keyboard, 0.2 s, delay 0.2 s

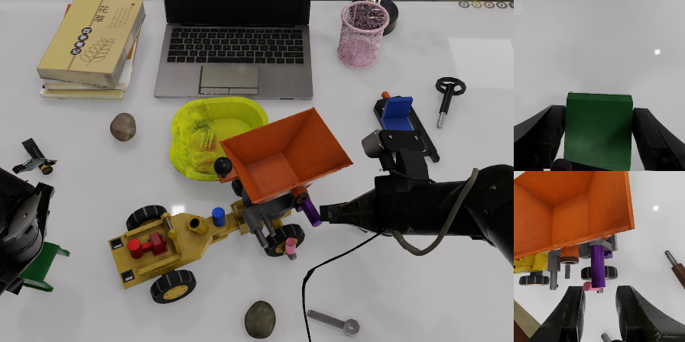R 110 588 336, -60 71 38, 80 49 34, 25. L -313 649 301, -26 95 16, 27 -9 96, 54. Camera 726, 0 83 56, 100 0 0

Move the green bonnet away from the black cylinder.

R> x1 L> a1 f2 s6 q1 x41
